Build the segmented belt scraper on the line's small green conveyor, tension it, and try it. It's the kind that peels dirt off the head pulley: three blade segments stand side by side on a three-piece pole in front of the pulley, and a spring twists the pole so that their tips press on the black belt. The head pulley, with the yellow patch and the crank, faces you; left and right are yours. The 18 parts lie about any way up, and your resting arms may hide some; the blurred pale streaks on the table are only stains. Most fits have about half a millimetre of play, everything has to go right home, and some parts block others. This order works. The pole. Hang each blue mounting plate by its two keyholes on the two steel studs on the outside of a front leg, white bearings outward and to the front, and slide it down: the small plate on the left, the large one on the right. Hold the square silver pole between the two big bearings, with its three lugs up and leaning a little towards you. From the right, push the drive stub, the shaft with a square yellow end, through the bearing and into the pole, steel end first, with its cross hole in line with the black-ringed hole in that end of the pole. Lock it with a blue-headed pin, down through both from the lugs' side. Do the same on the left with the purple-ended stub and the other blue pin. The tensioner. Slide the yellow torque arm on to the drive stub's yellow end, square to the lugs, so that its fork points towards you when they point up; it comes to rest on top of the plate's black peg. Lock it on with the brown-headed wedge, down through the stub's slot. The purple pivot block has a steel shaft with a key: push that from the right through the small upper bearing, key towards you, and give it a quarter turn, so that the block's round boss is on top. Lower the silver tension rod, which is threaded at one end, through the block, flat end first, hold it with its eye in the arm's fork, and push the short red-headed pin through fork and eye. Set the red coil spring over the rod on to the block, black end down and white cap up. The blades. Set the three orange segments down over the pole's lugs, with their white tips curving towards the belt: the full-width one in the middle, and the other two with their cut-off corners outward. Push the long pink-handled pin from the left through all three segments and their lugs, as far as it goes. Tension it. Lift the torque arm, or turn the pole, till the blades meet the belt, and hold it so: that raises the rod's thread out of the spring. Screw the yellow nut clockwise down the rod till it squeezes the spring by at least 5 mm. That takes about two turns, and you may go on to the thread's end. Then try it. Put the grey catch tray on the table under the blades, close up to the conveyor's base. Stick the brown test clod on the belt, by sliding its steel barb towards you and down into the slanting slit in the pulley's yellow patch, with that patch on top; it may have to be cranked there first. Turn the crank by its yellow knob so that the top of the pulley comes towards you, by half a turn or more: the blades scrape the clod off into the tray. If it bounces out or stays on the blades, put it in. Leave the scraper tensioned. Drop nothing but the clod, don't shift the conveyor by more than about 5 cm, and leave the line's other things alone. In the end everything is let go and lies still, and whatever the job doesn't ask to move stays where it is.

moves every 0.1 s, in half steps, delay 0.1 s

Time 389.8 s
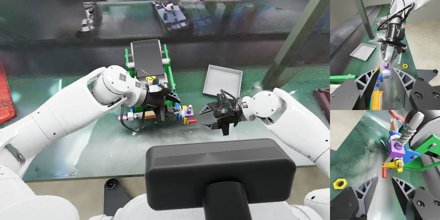C560 R535696353432571518487463592035e613632271 L514669350574565516514509401039e409617283

R504500500
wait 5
L496504498498498496500e496502494
L483512491499494490500e486506475
L461528483499488484500e470508448
